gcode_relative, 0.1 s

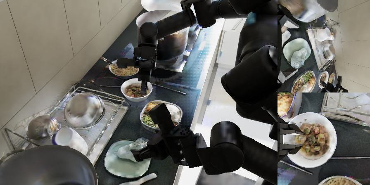R 450 -93 55, 0 0 -100, 31 -95 0, 28. L 263 320 214, 79 -24 -56, -28 -96 0, 107. Camera 9 846 913, 34 -68 -64, -90 -45 -1

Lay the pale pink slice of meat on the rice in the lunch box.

T1 G91 G1 X0.1 Y0.3 Z-1.8 A0.0 B0.0 C0.0 S28.1
